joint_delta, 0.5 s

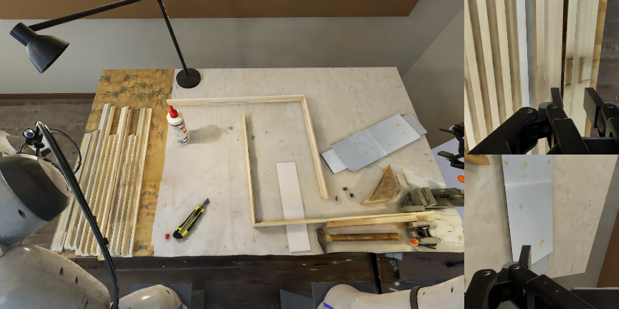R joints -8 16 -42 -124 77 124 -34, 508 -647 194, 69 28 -67, 62 25 74, 89. L joints 24 24 19 -120 -18 137 55, 423 673 71, 1 -10 -99, 0 99 -10, 30. Camera 104 66 926, 44 0 -90, -1 -100 0

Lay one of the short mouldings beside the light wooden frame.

R500500500500500500500501 L493512506510508500496499
